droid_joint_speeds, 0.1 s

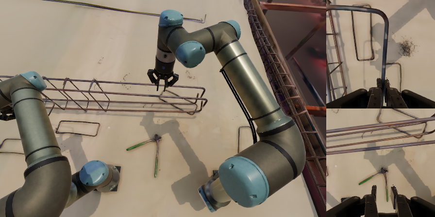R joints 119 -85 68 -70 -81 -144, 348 43 433, -12 10 -99, -12 -99 -8, 28. L joints 125 -107 105 -95 -83 -46, 232 714 336, 1 16 -99, -99 13 1, 7. Camera -108 21 1030, 50 1 -86, 4 -100 1

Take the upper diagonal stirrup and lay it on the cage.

[0.00, 0.00, 0.00, 0.00, 0.00, 0.00, 0.68, 0.33, 0.03, 0.01, -0.07, 0.00, 0.05, 1.00]
